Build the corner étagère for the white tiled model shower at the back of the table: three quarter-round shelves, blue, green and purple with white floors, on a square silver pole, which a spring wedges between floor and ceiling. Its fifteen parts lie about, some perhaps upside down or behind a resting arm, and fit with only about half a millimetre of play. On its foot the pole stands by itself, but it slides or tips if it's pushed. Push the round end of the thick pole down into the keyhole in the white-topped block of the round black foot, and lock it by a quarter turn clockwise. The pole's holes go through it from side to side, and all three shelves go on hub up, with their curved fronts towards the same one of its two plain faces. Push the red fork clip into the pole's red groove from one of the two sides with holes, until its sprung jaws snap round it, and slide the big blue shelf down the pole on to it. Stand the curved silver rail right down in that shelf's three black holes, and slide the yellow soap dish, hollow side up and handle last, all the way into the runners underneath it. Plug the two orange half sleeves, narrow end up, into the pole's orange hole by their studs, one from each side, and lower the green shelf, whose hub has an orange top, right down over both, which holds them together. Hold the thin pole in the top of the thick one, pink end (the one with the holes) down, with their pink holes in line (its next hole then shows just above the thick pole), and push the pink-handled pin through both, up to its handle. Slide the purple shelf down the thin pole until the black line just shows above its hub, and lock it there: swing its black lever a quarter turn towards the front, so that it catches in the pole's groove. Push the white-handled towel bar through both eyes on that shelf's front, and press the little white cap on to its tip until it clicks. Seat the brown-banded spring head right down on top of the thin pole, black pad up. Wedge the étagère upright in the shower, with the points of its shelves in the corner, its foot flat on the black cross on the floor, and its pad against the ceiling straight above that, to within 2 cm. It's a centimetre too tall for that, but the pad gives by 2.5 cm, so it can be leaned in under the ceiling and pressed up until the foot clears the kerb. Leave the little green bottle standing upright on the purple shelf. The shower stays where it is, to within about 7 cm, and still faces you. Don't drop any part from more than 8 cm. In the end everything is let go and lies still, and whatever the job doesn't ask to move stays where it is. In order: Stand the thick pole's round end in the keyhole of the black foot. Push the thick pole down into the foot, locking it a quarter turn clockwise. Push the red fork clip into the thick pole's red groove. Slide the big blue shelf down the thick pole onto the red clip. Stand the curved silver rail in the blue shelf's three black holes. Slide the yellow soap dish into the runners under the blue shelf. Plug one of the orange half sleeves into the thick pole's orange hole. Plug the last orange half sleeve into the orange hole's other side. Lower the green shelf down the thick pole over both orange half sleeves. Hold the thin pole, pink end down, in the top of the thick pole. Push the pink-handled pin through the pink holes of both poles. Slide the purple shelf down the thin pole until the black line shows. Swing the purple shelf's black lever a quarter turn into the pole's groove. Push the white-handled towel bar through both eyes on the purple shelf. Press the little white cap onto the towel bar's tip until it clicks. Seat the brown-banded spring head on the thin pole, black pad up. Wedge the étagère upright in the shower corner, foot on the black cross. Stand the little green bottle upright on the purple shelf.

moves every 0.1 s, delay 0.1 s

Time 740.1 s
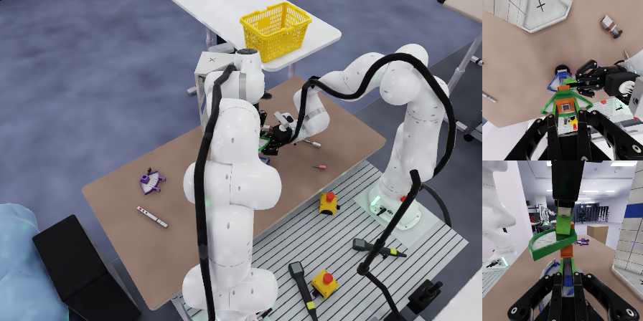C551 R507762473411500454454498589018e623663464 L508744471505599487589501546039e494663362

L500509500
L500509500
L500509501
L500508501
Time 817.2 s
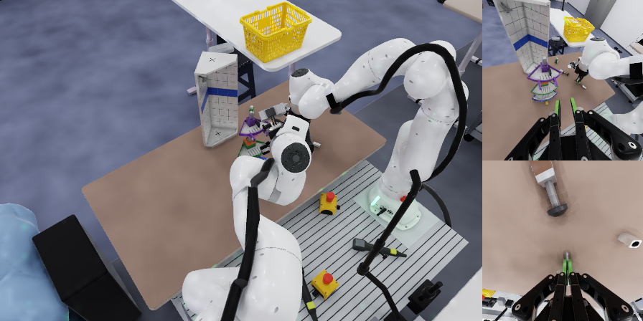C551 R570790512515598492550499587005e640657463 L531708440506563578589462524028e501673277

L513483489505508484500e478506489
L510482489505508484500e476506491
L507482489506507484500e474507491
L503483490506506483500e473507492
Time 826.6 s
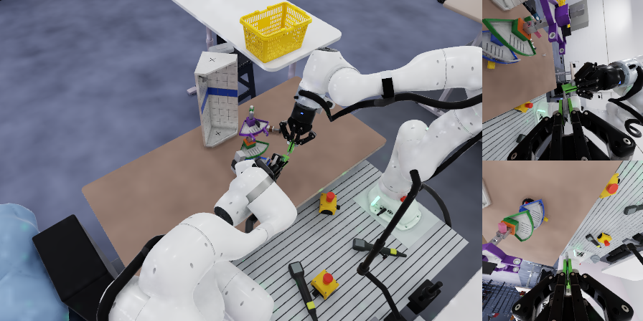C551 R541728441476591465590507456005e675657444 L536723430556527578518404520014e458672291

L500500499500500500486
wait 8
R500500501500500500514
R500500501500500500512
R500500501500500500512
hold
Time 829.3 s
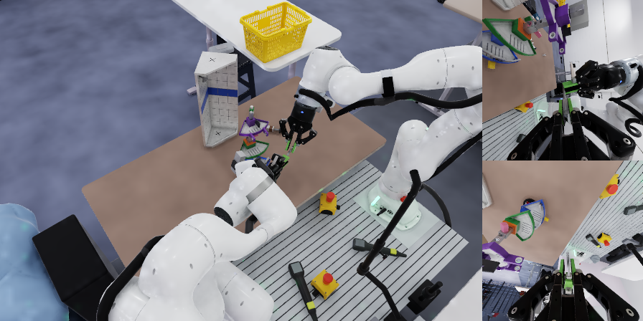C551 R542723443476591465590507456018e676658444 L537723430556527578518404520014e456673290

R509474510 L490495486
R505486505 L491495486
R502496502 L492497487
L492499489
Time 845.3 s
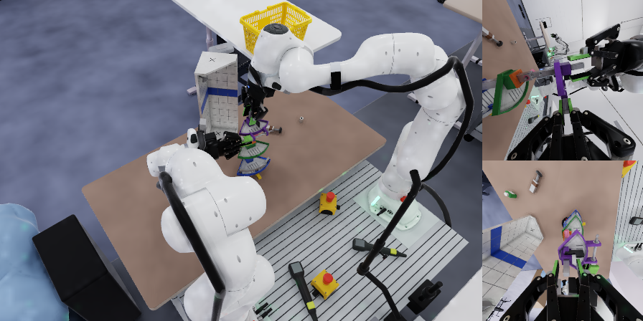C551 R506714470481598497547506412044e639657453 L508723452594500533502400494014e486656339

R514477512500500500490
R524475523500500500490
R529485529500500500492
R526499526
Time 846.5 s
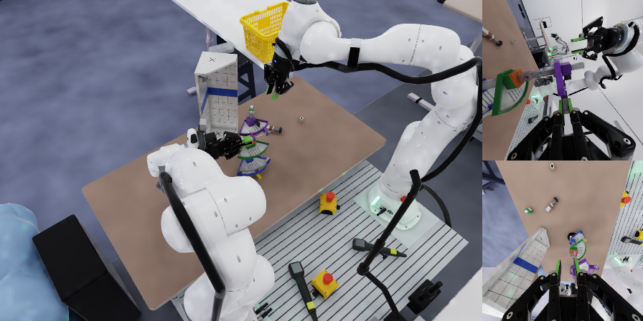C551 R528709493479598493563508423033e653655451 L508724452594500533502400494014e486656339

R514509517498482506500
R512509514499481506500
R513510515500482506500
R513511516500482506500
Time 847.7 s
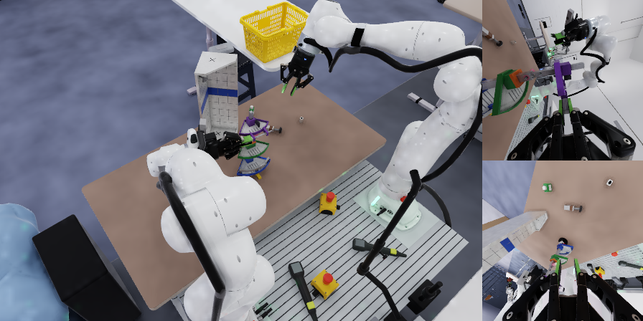C551 R545723513466590472594532489033e659655455 L508724452594500533502400494014e486656339

R503505504500494503500
R503504504501495502500
R503504504501495503500
R505506505500495503500
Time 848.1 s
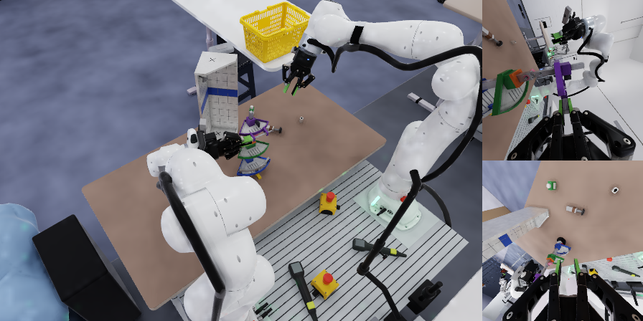C551 R547725515464588470593537498033e659655456 L508724452594500533502400494014e486656339

R504506505500495503500
R503505504501495502500
R503504504500495502500
R503504504500496502500
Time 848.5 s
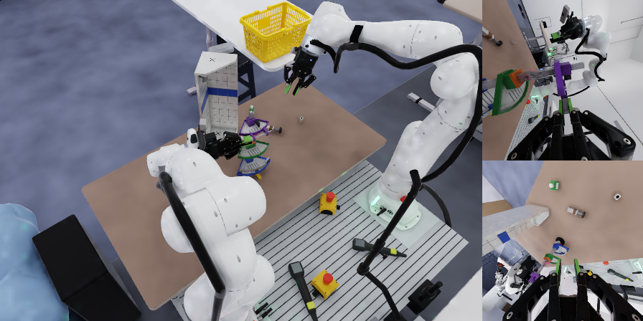C551 R548727517463587468592540504033e659655457 L508724452594500533502400494014e486656339

R502503503
hold
hold
hold
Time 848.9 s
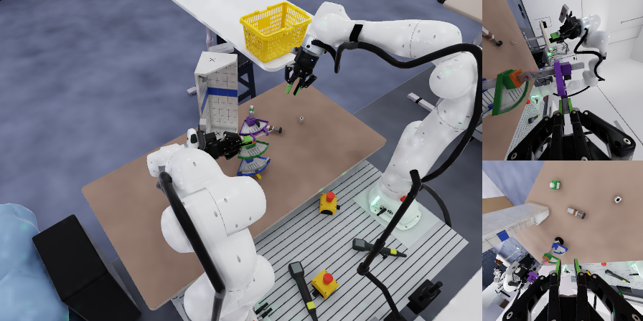C551 R548727518463587467591541506033e658655458 L508724452594500533502400494014e486656339

R505507506501493504500
R511514513502486508500
R515519518501484510500
R513518517502484510500
R511516514503484511500
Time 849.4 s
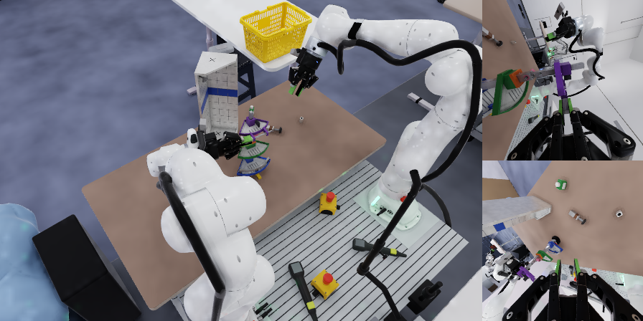C551 R554734524460583462581552528033e656655461 L508724452594500533502400494014e486656339

R512517515503484511500
R513518515502485511500
R512518516502485511500
R511517515503485511500
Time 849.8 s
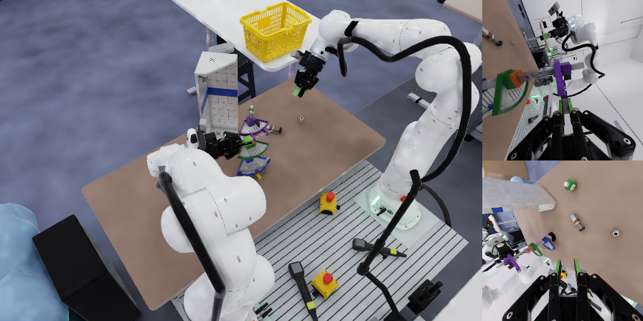C551 R559742530456578456562562547033e652656465 L508724452594500533502400494014e486656339

R512517515503485511500
R511517514503485512500
R511518514503486513500
R510519514504487513500
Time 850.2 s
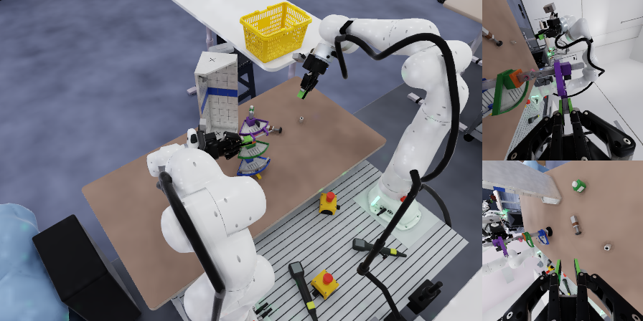C551 R564749536453572450538568562033e646658470 L508724452594500533502400494014e486656339

R511518513504487513500
R510517513504486513500
R509518513504486513500
R508519512504487513500
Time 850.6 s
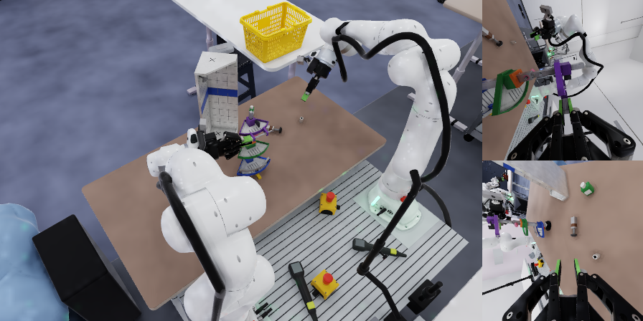C551 R568757541450566444511568572033e639661477 L508724452594500533502400494014e486656339

R509518511504488513500
R509516511504488514500
R508516510504488515500
R506517509504488514500
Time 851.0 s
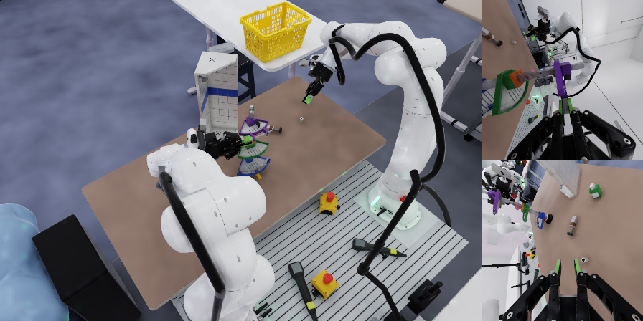C551 R572765545447560439483562576033e633666485 L508724452594500533502400494014e486656339

R506517509505489514500
R505515508505489515500
R506515507504489515500
R505515507504490515500
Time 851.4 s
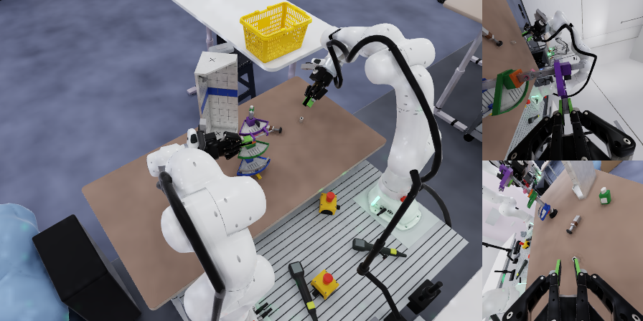C551 R575772548446553435458550576033e629672493 L508724452594500533502400494014e486656339

R503515507505490516500
R503513504505490516500
R503512503505491516500
R502512503505491516500
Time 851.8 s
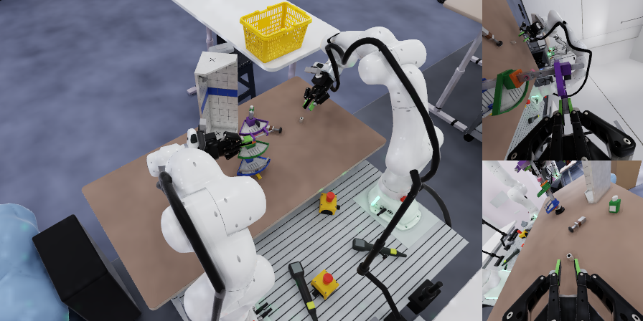C551 R576778550444545431437531571033e628678501 L508724452594500533502400494014e486656339

R501511502505491516500
R500509501505492516500
R499508500505493515500
R500504500503496509500
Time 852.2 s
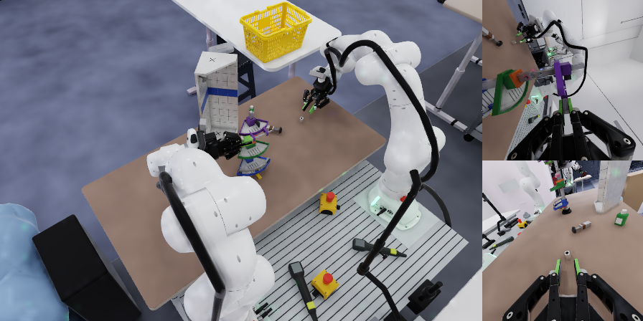C551 R576783550442537427424508564033e628683506 L508724452594500533502400494014e486656339

R499503499501498504500
R497503498501498504500
R497506497501498504500
R498507497501499504500
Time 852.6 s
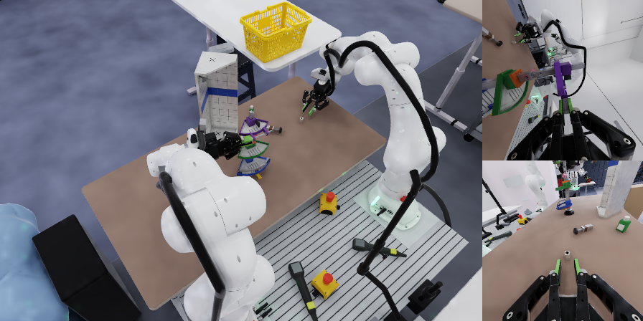C551 R575784549443535426422503562033e628685507 L508724452594500533502400494014e486656339

R499505499501499503500
hold
hold
hold
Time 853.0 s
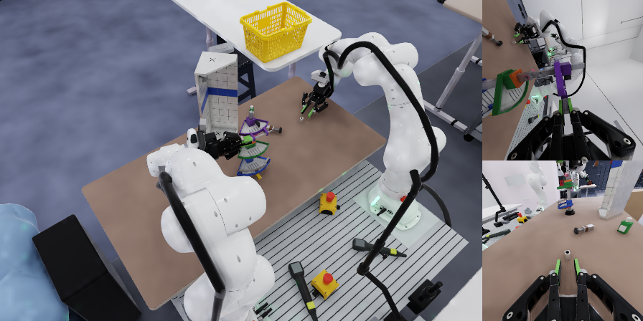C551 R575786548442534426421500561033e627686508 L508724452594500533502400494014e486656339

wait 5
R497502495
R493504491500499500500
R492505489
R493504491500499500500
R495502494
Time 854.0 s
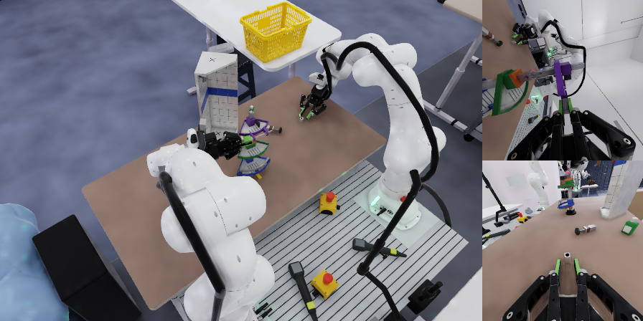C551 R572787545444534425420500560033e626686507 L508724452594500533502400494014e486656339

R497501497
R497502497
R496502495501500500500
R494503494e504497499
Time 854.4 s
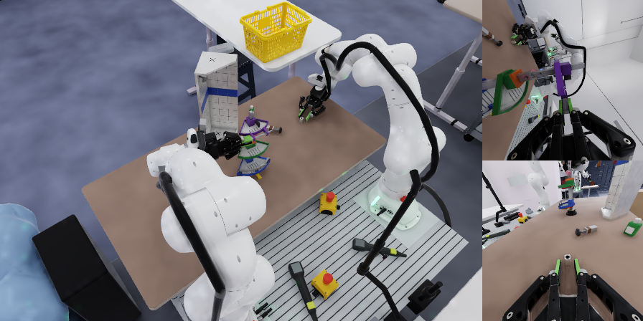C551 R571788544444534424420500560033e626686507 L508724452594500533502400494014e486656339

R494502494500499499500e505497499
R498501497500500499466
R501500500500500500466
R500500500500500500469
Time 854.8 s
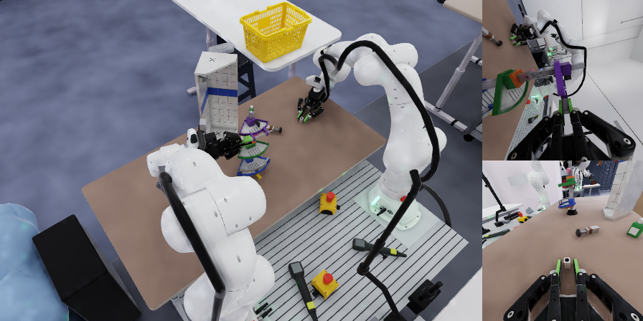C551 R570789542445534424419500559021e627685507 L508724452594500533502400494014e486656339

R500500499500500500479
R500500499500500500486
R500500500500500500486
R500500500500500500486
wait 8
R500486499501500499490
R500472499
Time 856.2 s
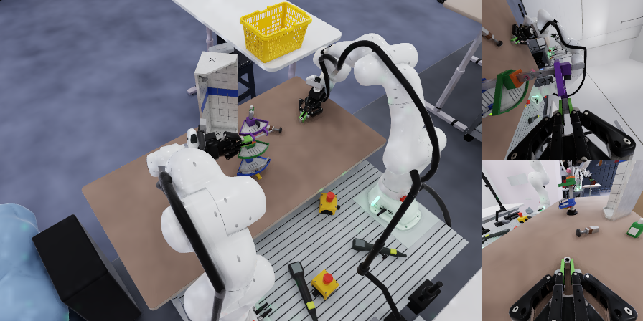C551 R570785542445535424419500559013e628681503 L508724452594500533502400494014e486656339

R499464495506501492490
R498469491510502485490
R493470480513501483490
R491467475512501484490
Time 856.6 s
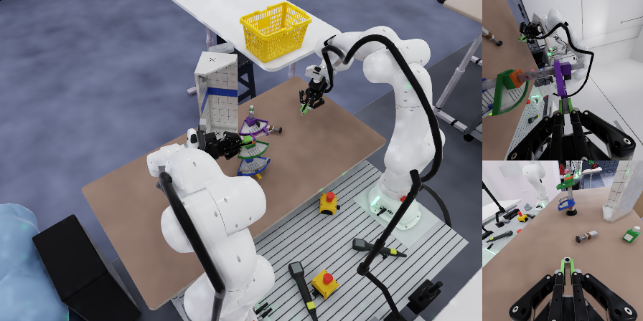C551 R568773539452552430420507560013e633671492 L508724452594500533502400494014e486656339

R492466472512503485490
R492465469512503485490
R490465463513503485490
R487466462513503485490
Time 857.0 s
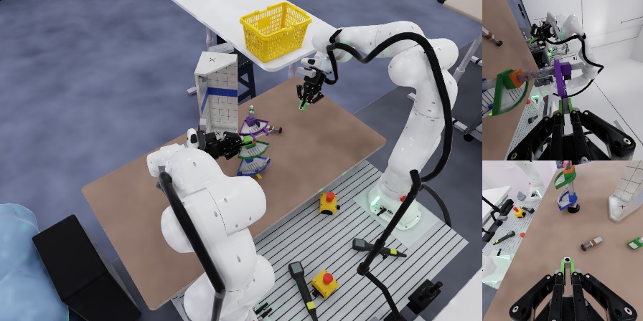C551 R564757526464573443425513564013e644659471 L508724452594500533502400494014e486656339

R486468460513504486490
R486469459513504486490
R486471458513504486490
R485472457513504486490
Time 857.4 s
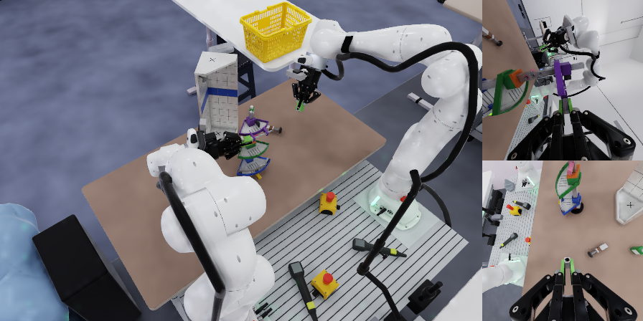C551 R558743509478589460431515571013e656655456 L508724452594500533502400494014e486656339

R486478465512504488490
R488482471510504491490
R491485475509503492490
R495491485505502495490
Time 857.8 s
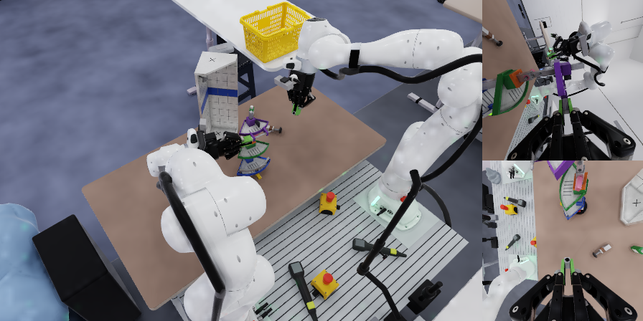C551 R552734495491596475437514576013e659655450 L508724452594500533502400494014e486656339

R493491482506502494490
R491490480508503493490
R486486471510503491490
R486486471511503491490
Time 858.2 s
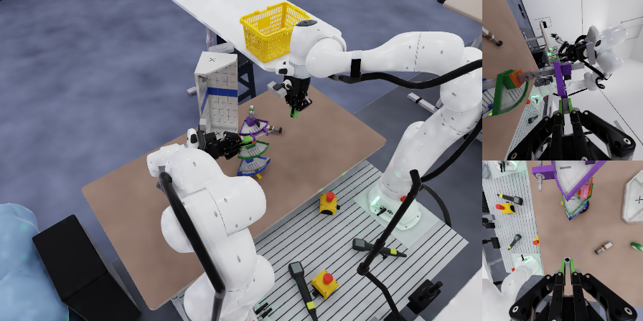C551 R548730485500599486441511580013e657655448 L508724452594500533502400494014e486656339

R487490477511504491490
R487492478510503493490
R485492476511503492490
R485492479512504491490
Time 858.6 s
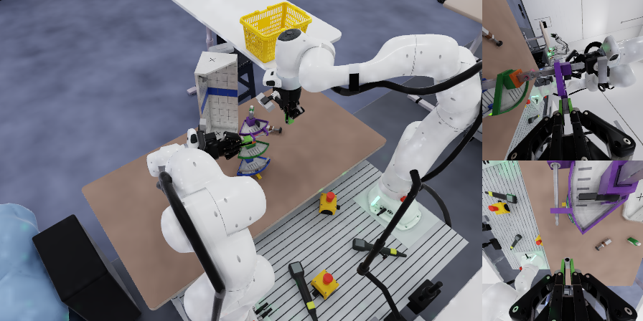C551 R543726476511599501446505584013e650655448 L508724452594500533502400494014e486656339

R486494482509503493490
R487496487508503494490
R490496493509503494490
R487497487509502494490
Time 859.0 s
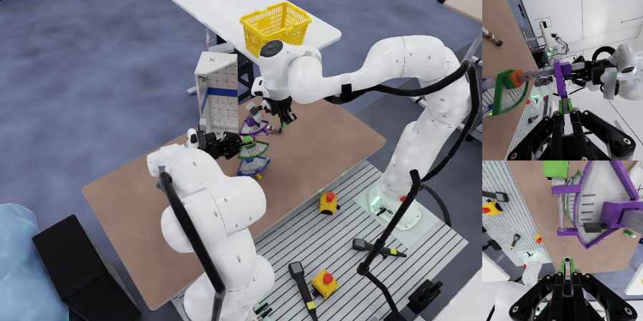C551 R537724469523596516450498587013e640657451 L508724452594500533502400494014e486656339

R490498490507501496490
R493497496504501498490
R493498496
R493500495
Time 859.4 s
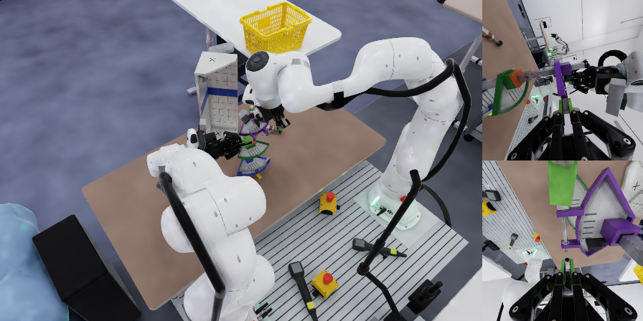C551 R534724466526594520451495587013e633658452 L508724452594500533502400494014e486656339

R494500497501501499490
R494499496502501499490
R493499495
R494500496502500499490
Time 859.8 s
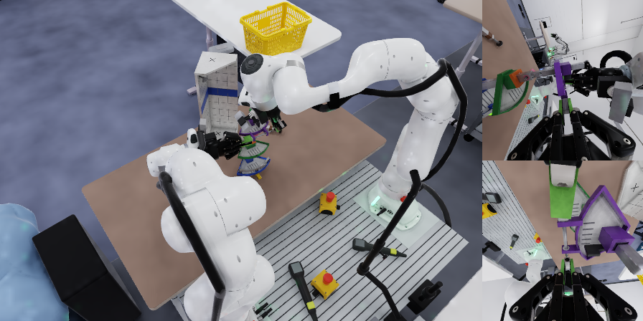C551 R531724465527594521452494587013e630659453 L508724452594500533502400494014e486656339

R498499498
R499499498
hold
hold
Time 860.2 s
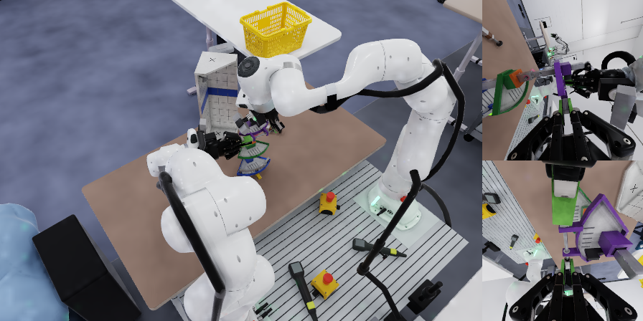C551 R530723464528593522452493587013e628660453 L508724452594500533502400494014e486656339

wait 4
R498500500499500501490
R495499499
R494499498
R494500497
R496501497
R498500499
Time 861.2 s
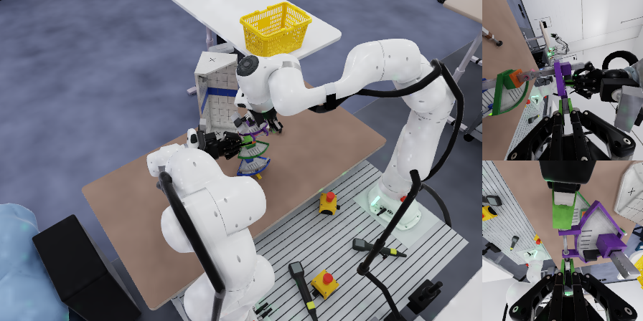C551 R529724464527594522452494587013e627660453 L508724452594500533502400494014e486656339

hold
hold
hold
hold
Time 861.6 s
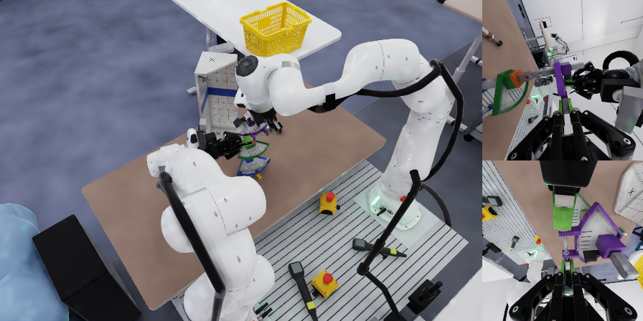C551 R528723464527594522452494587013e626660453 L508723452594500533502400494014e486656339

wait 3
R498500499
R496500498
R494500497
R495500497
R495500497
R495500498
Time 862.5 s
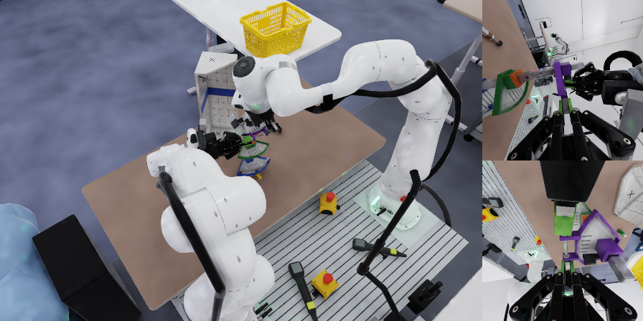C551 R526723462527594521452494587013e624661454 L508723452594500533502400494014e486656339

R496500498
R494500497
R495500496
R495500497 L502501500
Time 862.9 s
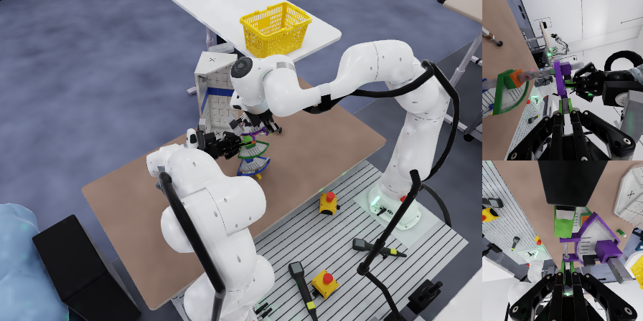C551 R526723462528593522452494587013e623662454 L507723452594500533502400494014e486656339

R495500497 L502501500
R495500497 L502501500
R495500497 L502501500
R495500497 L502501500
R495500497 L502501500
R495500497 L502501500
R496500497 L502501500
R496500497 L502501500
R496500497 L502501500
R496500497 L502501500
R496500497 L502501500
R497500498500500501516 L501501500500501500516
R499500499500500500516 L501500500500500500516
